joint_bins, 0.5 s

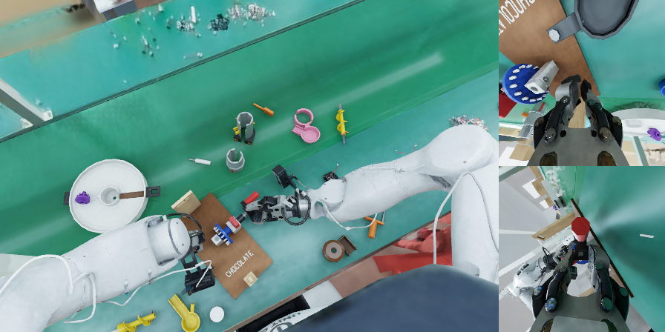R joints -4 -47 -54 -96 93 -35 11, 358 -68 53, 39 84 -37, -49 -15 -86, 26. L joints -22 -74 56 -101 108 -25 12, 345 116 49, 1 -11 -99, 11 99 -11, 0. Camera 216 4 910, 29 -14 -95, -44 -90 0

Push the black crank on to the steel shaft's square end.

128 128 128 128 128 128 128 47 139 125 129 136 130 130 124 0
